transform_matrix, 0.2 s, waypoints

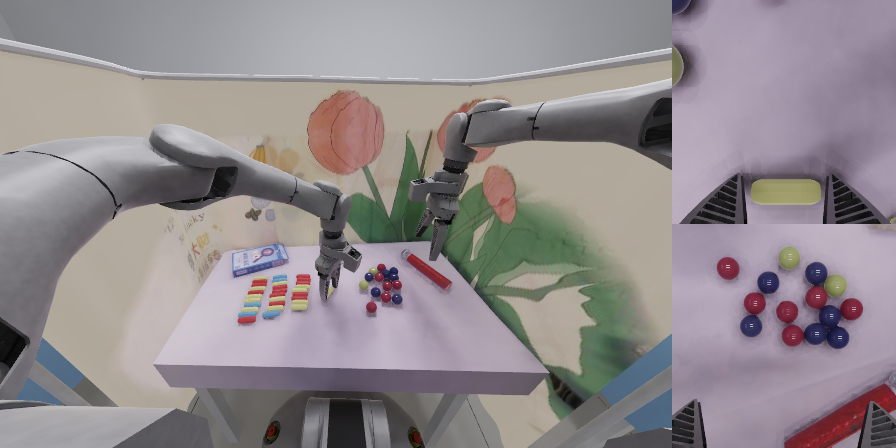R 431 -245 205, 0 8 -100, 100 0 0, 119. L 404 59 21, 3 5 -100, -87 49 0, 61. Base. Camera -122 25 578, 88 2 -48, 3 -100 1
right matrix: 0.001 1.000 0.000 0.431 0.996 -0.001 0.084 -0.245 0.084 0.000 -0.996 0.205; gripper: 0.119
left matrix: -0.489 -0.872 0.030 0.404 -0.870 0.490 0.050 0.059 -0.059 -0.001 -0.998 0.021; gripper: 0.061
base: 0.000 0.000 0.000

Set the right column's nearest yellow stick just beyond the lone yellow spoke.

right matrix: 0.001 1.000 0.001 0.431 0.997 -0.001 0.083 -0.245 0.083 0.001 -0.997 0.205
left matrix: -0.505 -0.863 0.032 0.400 -0.861 0.506 0.048 0.058 -0.058 -0.003 -0.998 0.036; gripper: 0.060
